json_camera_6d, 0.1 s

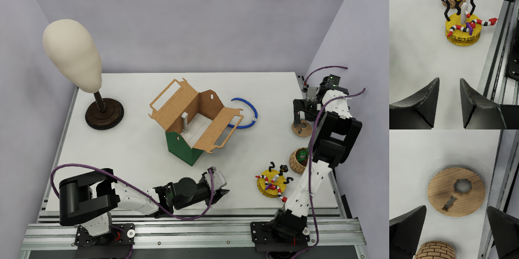R 481 -25 1088, -1 25 97, 100 0 1, 88. L 106 199 871, 90 -21 39, 39 79 -48, 30. Camera 952, 1 -53 -85
{"right": {"position": [0.481, -0.025, 1.088], "rotation": [-0.005, -0.968, 0.250, 1.000, -0.001, 0.014], "gripper": 0.088}, "left": {"position": [0.106, 0.199, 0.871], "rotation": [0.205, -0.580, -0.789, 0.391, 0.787, -0.477], "gripper": 0.030}}

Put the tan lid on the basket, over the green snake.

{"right": {"position": [0.481, -0.028, 1.089], "rotation": [-0.016, -0.970, 0.243, 1.000, -0.012, 0.017], "gripper": 0.089}, "left": {"position": [0.106, 0.199, 0.871], "rotation": [0.205, -0.579, -0.789, 0.392, 0.787, -0.476], "gripper": 0.030}}
